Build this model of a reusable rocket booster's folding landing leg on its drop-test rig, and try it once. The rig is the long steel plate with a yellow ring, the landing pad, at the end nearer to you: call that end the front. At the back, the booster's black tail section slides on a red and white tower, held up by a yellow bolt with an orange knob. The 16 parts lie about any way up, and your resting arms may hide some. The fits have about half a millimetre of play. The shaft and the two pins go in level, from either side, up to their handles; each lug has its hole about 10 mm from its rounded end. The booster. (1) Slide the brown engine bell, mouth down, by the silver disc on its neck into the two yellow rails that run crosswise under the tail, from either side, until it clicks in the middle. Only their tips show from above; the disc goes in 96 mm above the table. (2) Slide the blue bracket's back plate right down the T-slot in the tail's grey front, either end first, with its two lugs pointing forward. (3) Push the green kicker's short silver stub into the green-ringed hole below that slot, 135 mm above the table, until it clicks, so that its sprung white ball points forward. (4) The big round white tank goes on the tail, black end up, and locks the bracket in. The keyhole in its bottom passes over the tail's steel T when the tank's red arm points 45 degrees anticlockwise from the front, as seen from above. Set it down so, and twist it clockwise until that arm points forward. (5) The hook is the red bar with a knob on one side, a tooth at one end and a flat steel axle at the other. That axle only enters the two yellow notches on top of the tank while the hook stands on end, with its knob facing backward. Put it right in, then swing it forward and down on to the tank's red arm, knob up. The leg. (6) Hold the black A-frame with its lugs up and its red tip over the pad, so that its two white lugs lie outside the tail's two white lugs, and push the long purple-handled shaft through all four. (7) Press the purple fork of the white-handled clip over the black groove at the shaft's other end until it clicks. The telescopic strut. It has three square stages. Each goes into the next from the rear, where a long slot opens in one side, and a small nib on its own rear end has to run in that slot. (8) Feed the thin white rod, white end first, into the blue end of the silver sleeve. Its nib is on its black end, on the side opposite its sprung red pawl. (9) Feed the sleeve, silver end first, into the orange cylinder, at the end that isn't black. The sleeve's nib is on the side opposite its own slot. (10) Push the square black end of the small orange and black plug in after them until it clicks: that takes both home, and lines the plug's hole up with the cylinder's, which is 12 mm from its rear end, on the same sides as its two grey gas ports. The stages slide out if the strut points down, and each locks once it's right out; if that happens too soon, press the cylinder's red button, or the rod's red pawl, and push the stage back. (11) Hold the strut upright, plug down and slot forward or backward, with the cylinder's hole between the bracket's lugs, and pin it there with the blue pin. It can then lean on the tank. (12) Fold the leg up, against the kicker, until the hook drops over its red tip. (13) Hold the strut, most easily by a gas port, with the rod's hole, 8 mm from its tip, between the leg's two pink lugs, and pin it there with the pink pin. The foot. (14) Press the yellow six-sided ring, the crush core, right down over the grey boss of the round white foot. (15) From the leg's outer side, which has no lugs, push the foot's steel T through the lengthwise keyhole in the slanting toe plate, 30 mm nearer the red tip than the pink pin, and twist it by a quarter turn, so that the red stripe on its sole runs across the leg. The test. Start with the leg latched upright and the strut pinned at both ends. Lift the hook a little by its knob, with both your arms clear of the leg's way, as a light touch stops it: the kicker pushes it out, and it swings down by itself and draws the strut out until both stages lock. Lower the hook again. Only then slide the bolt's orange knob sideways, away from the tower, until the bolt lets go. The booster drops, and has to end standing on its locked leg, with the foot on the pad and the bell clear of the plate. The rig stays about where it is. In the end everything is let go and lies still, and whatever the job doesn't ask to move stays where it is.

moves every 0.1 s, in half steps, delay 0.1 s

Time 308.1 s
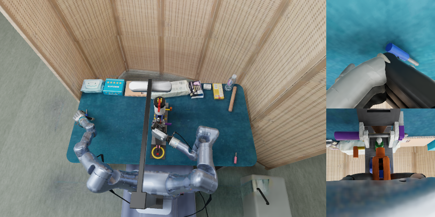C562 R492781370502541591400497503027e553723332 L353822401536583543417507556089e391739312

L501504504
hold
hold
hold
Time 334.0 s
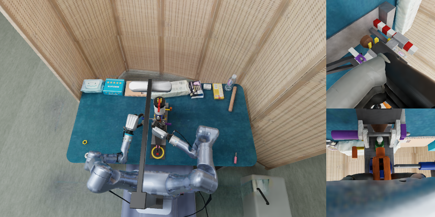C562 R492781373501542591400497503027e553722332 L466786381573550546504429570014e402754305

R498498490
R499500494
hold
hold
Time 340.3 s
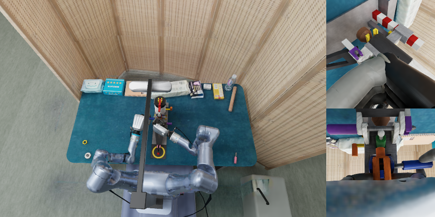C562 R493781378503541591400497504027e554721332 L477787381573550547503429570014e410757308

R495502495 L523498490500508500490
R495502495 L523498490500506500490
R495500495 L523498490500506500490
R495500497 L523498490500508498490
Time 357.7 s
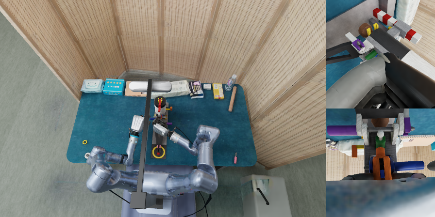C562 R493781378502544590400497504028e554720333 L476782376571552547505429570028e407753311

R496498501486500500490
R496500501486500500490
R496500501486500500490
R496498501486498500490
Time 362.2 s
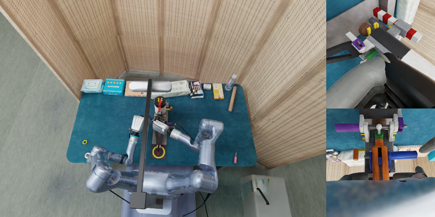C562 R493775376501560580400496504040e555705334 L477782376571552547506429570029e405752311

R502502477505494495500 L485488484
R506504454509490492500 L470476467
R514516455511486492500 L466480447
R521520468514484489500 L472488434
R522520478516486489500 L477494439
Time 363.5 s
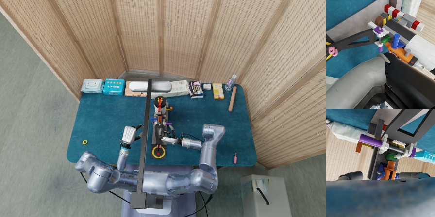C562 R503786362480529594407526472060e559716332 L465776355571552547506429570029e395750303

R522536484523476482512
R520536484523476482514
R518536487525476483512
R516536487524476484514
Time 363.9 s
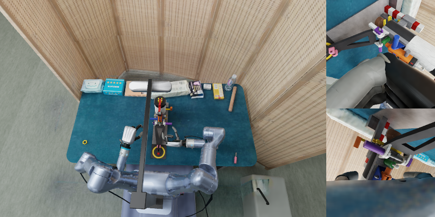C562 R507793360467515593418543463075e561722331 L465776355571552547506429570029e394750302

R512536488523476482511
R510534488525476481510
R508534490523476482507
R505534491523476482505
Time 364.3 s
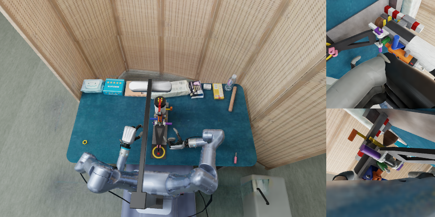C562 R510799358452503587431560459087e561726329 L465776355571552547506429570029e394750302

R501532492525474481500
R497530492523476482500
R493528493523476482500
R485526495524476484500
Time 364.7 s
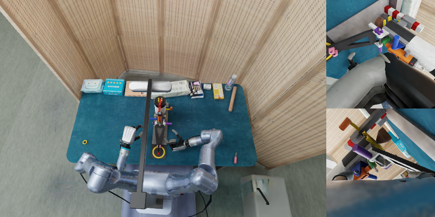C562 R509806356435495576449577461088e558727329 L465776355571552547506429570029e394750302

R481526495525474483500
R473522497523476482500
R471516499520480484500
R478508500514486489500
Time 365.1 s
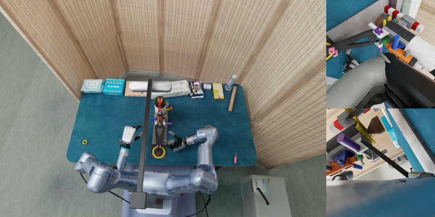C562 R505810356424492564463587468088e553727331 L465776355571552547506429570029e394750302

R482506499507492495500e470496505
R482502499504496497500e474498503
R481500497
R486500498502498498500
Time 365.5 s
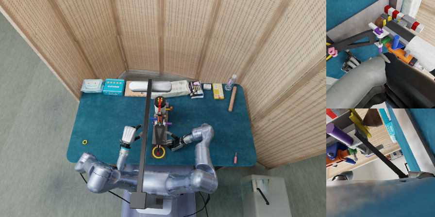C562 R501811356420491559469590471089e547725332 L465776355571552547506429570029e394750302

R486502498
R486500500502498500500
R484500499502498500500
R490500500
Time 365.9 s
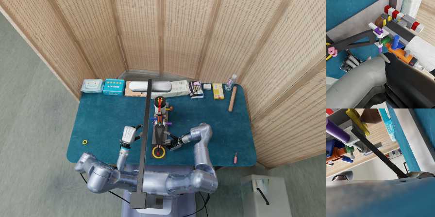C562 R498811356419491558470591472089e545724332 L465776355571552547506429570029e394750302

R496502499
hold
hold
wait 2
R501492492
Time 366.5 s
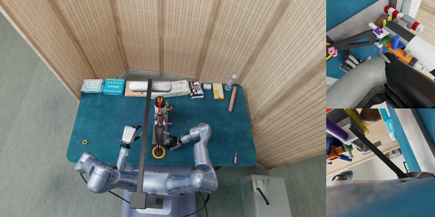C562 R497811356419491557470591472089e544723333 L465776355571552547506429570029e394750302

R500482486
R499474482
R499470480
R497458474
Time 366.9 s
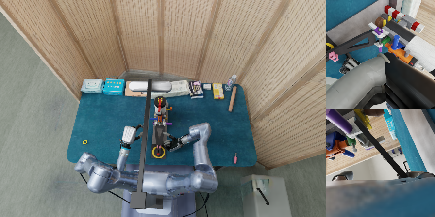C562 R498807353419491557470591472089e543719333 L465776355571552547506429570029e394750302

R497448472
R496436476
R496430478
R498422486
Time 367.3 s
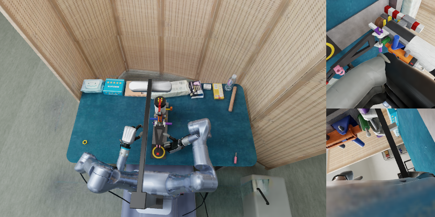C562 R497796348419491558470591472089e540708335 L465776355571552547506429570029e394750302

R499420492
R499416504
R500418512
R500420524
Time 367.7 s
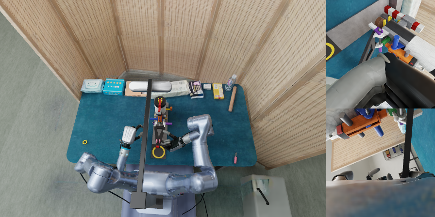C562 R497780347419491558470591472089e538693333 L465776355571552547506429570029e394750302

R501422530
R501428540
R502434548
R503444550
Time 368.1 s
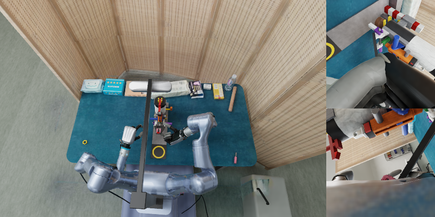C562 R497764356419492559470591471089e536683330 L465776355571552547506429570029e394750302

R503454550
R500470536
R500482524
R503488518
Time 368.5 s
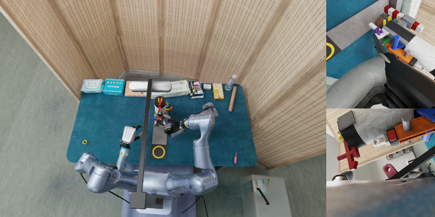C562 R497757364419491558470591472089e537681330 L465776355571552547506429570029e394750302

R503490518
R504488522
R505488528
R503490526
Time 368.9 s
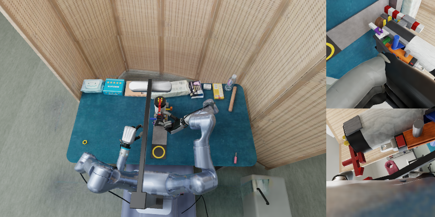C562 R498755368419491558470591472089e538681330 L465776355571552547506429570029e394750302

R502492524
R502494524
R502494524
R500496514
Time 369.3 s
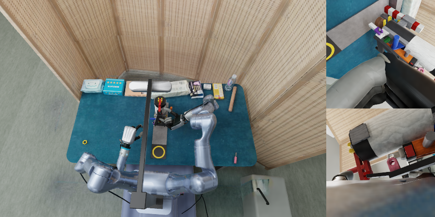C562 R498753373418492557470591471089e540684331 L465776355571552547506429570029e394750302

R501496508
R501498508
R500500500
R501502492
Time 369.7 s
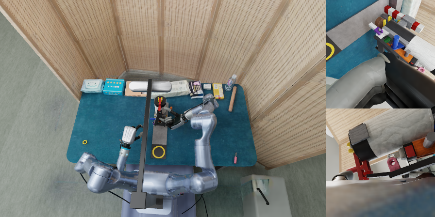C562 R498753374418492557470591471089e540684331 L465776355571552547506429570029e394750302

R500502490
R501502494
R501502492
R500504488
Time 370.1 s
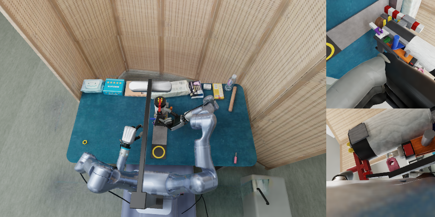C562 R498754372419491558470591472089e539683331 L465776355571552547506429570029e394750302

R500504486
R502504487
R501502494
Re490504500
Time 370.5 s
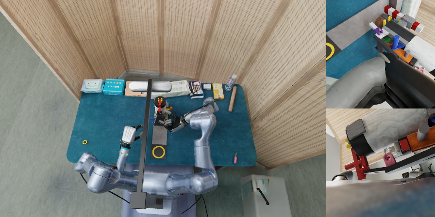C562 R498754370419491558470591472089e538682330 L465776355571552547506429570029e394750302

hold
hold
hold
hold
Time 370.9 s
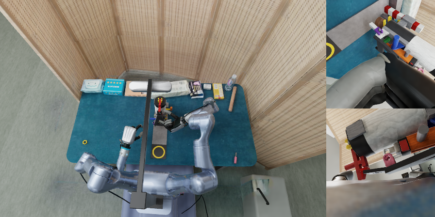C562 R498754370419491558470591472089e538682330 L465776355571552547506429570029e394750302

R512500476
R524502453500502500500
R525498469496520503500
R517492495495534507500
R517486507496538511500
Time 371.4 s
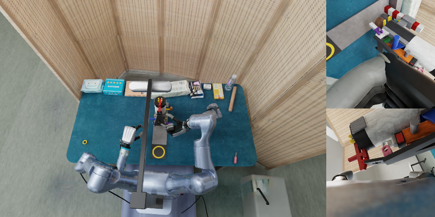C562 R502754364424490564466590474089e538678329 L465776355571552547506429570029e394750302

R519488507496538511500
R522486508496538511496
R522486510496538511500
R524486512494538513500
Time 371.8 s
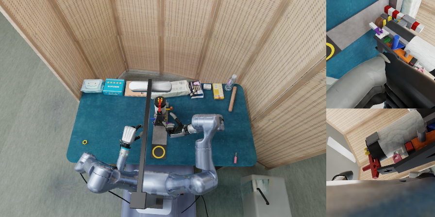C562 R506751365445487582453586482089e540674326 L465776355571552547506429570029e394750302

R526486512494536513500
R531488513494536513494
R533490513494538513494
R533492516492538514495
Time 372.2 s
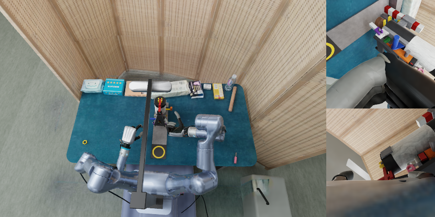C562 R511748367469487594441581492086e543672325 L465776355571552547506429570029e394750302

R536494520493536516500
R541496525495536515495
R544498529493536516500
R546500532493536517495
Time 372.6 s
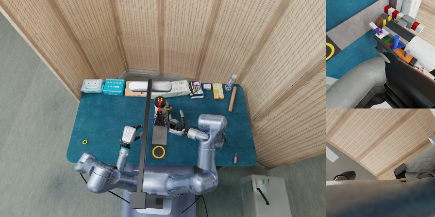C562 R518747372496490599433574505080e546672325 L465776355571552547506429570030e394750302

R547502536495536517500
R549508536493536517500
R547510536493534517500
R545512535493534517494
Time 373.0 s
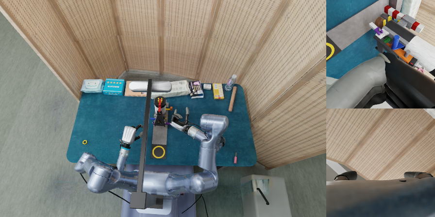C562 R527748379522496598427565519077e548674326 L465776355571552547506429570030e394750302

R544512533493534517494
R542514529493534517495
R539516526495534517500
R534516522495534517495
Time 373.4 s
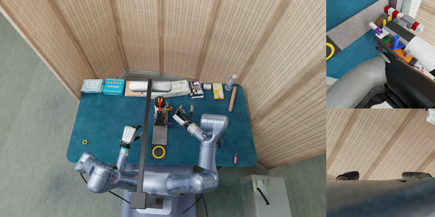C562 R536750386545504589425557534069e549676327 L465776355571552547506429570030e394750302

R532516519493534519500
R529516515495534519495
R524514512495532519500
R523514506496532521500
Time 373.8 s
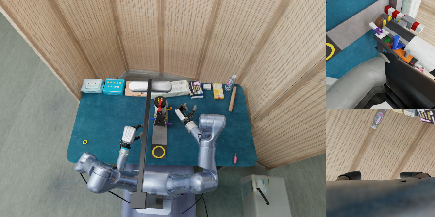C562 R543753390566517574429547552061e547678329 L465776355571552547506429570030e394750302

R523512504498532521500
R522512498498534521494
R522510496498534521494
R521508492498532521495
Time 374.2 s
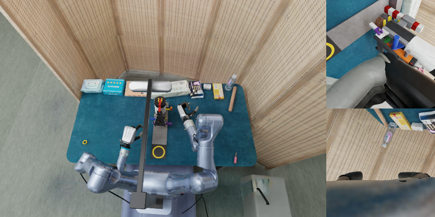C562 R547756390577528558436539566057e545679329 L465776355571552547506429570030e394750302

R522508488500532520500
R525508483500532520495e480502500
R527508481500532520500e477498498
R529506481501530518500
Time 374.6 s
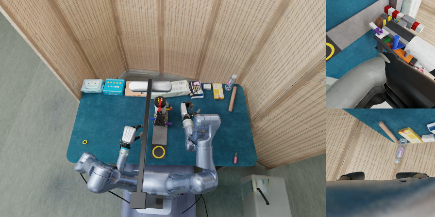C562 R553758387583542536449530581049e542679329 L465776355571552547506429570030e394750302

R525506481501526516500
R522506486502520512500
R518504489502516510494e477498498
R516504489501514508494e473496497
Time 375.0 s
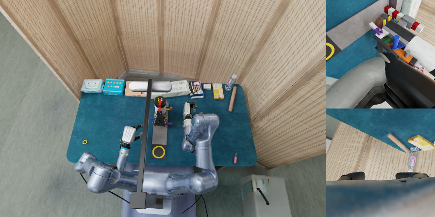C562 R557759384583550525458525587048e541679329 L465776355571552547506429570030e394750302

R515500491501510504500
R515502491501510506500
R513502492501510506500
R514504489501512506500e479496496
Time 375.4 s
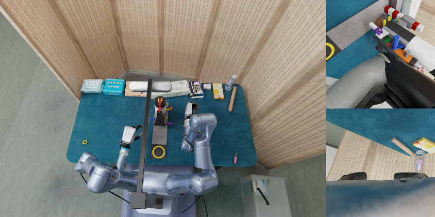C562 R559759382582553520464523590044e538678329 L465776355571552547506429570030e394750302

R511504492501508506500e475496496
R504498499
R502500500
hold
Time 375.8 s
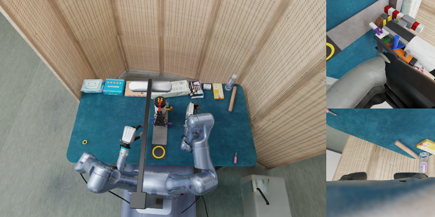C562 R561760381581556516467521592043e536678328 L465776355571552547506429570030e394750302

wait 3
R518506487501514508500
R534510472503528516500
R542514464503534520493
R543514466506534521493e493498497
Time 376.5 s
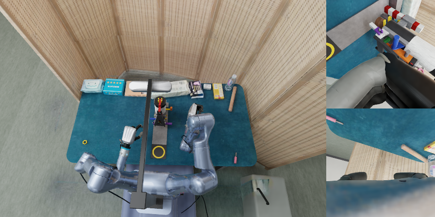C562 R565762377578562507477518596042e536678328 L465776355571552547506429570030e394750302

R542516464507532519495e487500498
R542514464507530517500
R542518460505532519500
R545520458505534519500e502502502
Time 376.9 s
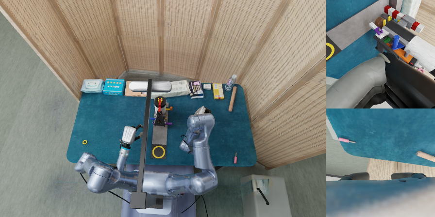C562 R574765370568573493498511599035e536678328 L465776355571552547506429570030e394750302

R541522458507534517500e494506501
R541522458509532515500
R539524459509532517500
R543526456509532517500
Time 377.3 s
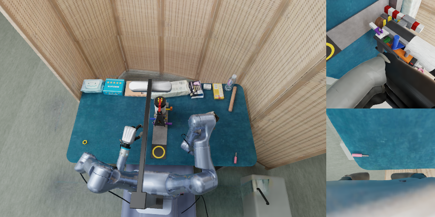C562 R582770361554582483521506598035e538680329 L465776355571552547506429570030e394750302

R539528459511532518500e507510505
R537528459511534516500e503510504
R538528461511532514500
R536532463511532514500
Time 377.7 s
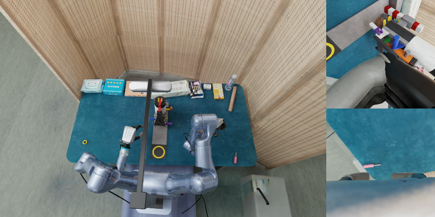C562 R591776352536591480545501589035e542682331 L465776355571552547506429570030e394750302

R536536461511534514500
R532538464513534516500e516522507
R532538464513534514500e511524506
R534538464514532512500
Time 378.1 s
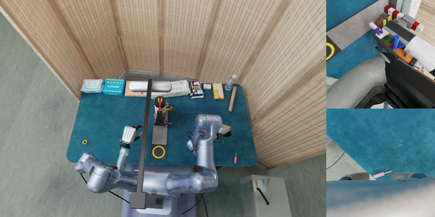C562 R597782345523596482563500578035e547686332 L465776355571552547506429570030e394750302

R532540464514532512500
R534540462514534510500
R531540466516534511500
R530542462514534512500
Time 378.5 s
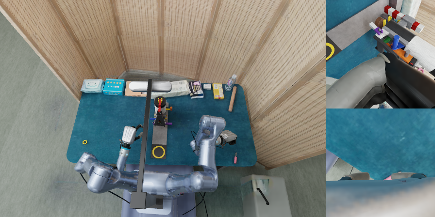C562 R604791337510599490581498558035e553692333 L465776355571552547506429570030e394750302

R530540464516534509500e522528500
R530540464518534509500e518528501
R530540462516532507500
R530540460516532507500
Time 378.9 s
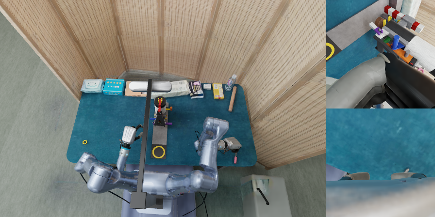C562 R609798331503600500592497539034e559697333 L465776355571552547506429570030e394750302

R528540463517534507500
R528540463517534507500
R526538465519534505500
R526538465519534505500
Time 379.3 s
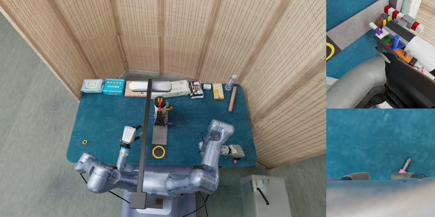C562 R616806324500599514599498516034e566703331 L465776355571552547506429570030e394750302

R526538465519532505500
R527536467519532503500e519526491
R515522479511520502500e504516497
R513518483508516501500
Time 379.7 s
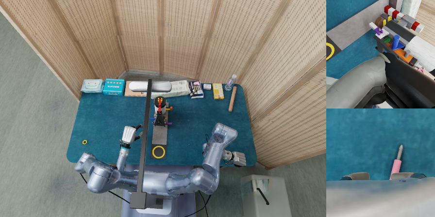C562 R620813318502596527600500494034e571708329 L465776355571552547506429570030e394750302

R517518483512520500500
R515520479510520500500
R508514488506512501500
R507510493506510501500
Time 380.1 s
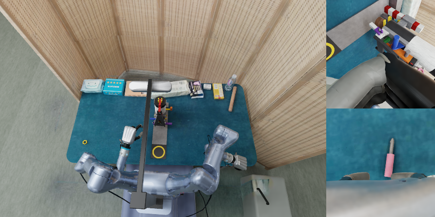C562 R624817314506594533598501481034e574711327 L465776355571552547506429570030e394750302

R509510492508512501500
R508510490508512501500
R508510490506512501500
R509510492506512501500
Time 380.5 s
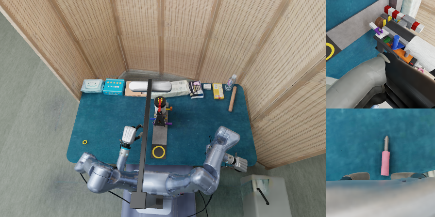C562 R625818312508592537596502474034e576712326 L465776355571552547506429570030e394750302

R507510495508512501500
R503506495504506499500
Re492502503
hold
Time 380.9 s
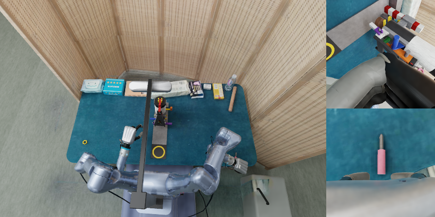C562 R626819311510591539595503469034e577713325 L465776355571552547506429570030e394750302

hold
hold
hold
R501514508
R504524511
